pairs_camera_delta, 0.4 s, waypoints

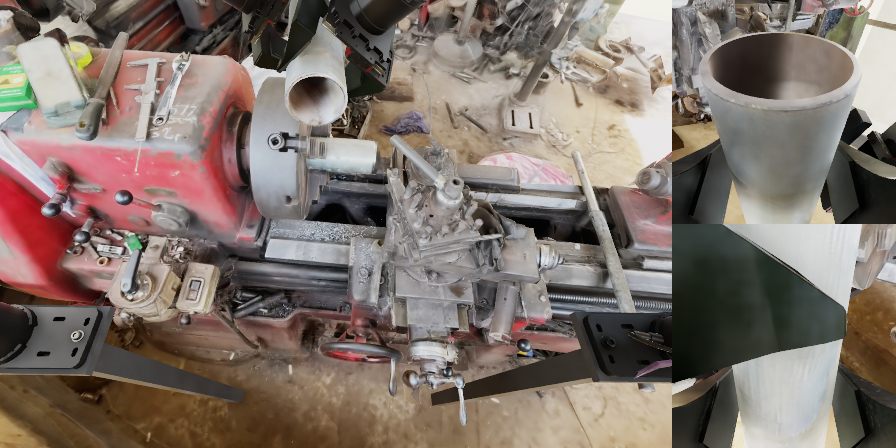R -30 -175 387, -62 9 78, 76 32 57, 66. L -19 -229 422, 78 16 61, 60 -46 -65, 66. Camera 412, 0 -52 -85

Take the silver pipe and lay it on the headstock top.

R: position x=+18 y=+16 z=+18 rotation rx=-2.3 ry=+5.4 rz=-2.4 grip=+21 | L: position x=-3 y=-9 z=-15 rotation rx=+1.1 ry=+1.3 rz=-0.8 grip=-40
